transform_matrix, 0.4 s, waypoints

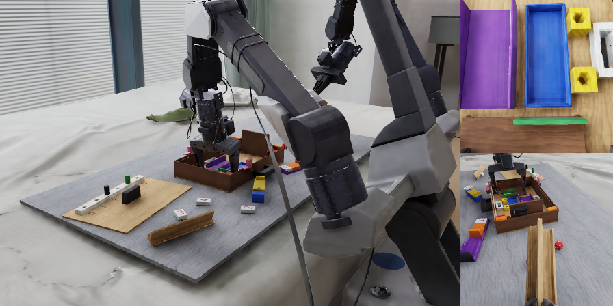R 302 -338 169, 24 70 -67, 94 -33 0, 3. L 346 109 43, 0 -21 -98, -100 0 0, 94. Camera -256 941 436, 54 -78 -32, -82 -57 0
right matrix: 0.224 0.944 0.244 0.302 0.634 -0.331 0.699 -0.338 0.740 -0.002 -0.672 0.169; gripper: 0.003
left matrix: -0.003 -1.000 -0.003 0.346 -0.977 0.003 -0.214 0.109 0.214 0.002 -0.977 0.043; gripper: 0.094

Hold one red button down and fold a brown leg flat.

right matrix: 0.226 0.943 0.244 0.302 0.633 -0.333 0.699 -0.338 0.740 -0.003 -0.672 0.169; gripper: 0.000
left matrix: -0.003 -1.000 -0.020 0.344 -0.979 0.007 -0.204 0.108 0.204 0.019 -0.979 0.062; gripper: 0.095
